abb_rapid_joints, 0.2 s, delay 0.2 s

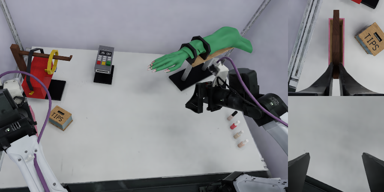R joints 25 68 76 -50 -2 11, 278 -157 265, 66 36 -66, 33 -93 -18, 88. L joints 33 60 51 -32 12 8, 262 445 179, 72 24 -65, 31 -95 0, 10. Camera -118 200 859, 56 -21 -80, -11 -98 18
T_ROB_R: MoveAbsJ [25.1,68.3,76.5,-50.2,-2.2,11.5], vmax, fine, tool0;
T_ROB_R: g_MoveTo 87.8;
T_ROB_L: MoveAbsJ [32.6,60.0,51.1,-32.2,11.6,8.5], vmax, fine, tool0;
T_ROB_L: g_MoveTo 9.9;

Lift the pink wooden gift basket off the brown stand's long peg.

T_ROB_L: MoveAbsJ [36.5,59.1,46.3,-28.1,15.6,11.7], vmax, fine, tool0;
T_ROB_L: g_MoveTo 0.0;
